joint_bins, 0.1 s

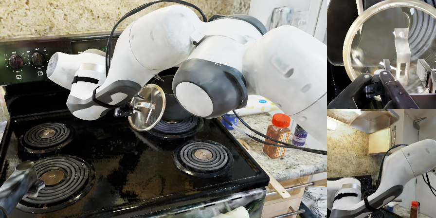R joints 36 55 -22 -67 -34 104 3, 729 90 84, 12 -78 -61, -47 50 -73, 41. Camera -101 497 574, 75 -46 -48, -52 -85 0

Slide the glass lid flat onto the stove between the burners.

128 128 128 128 128 128 128 120
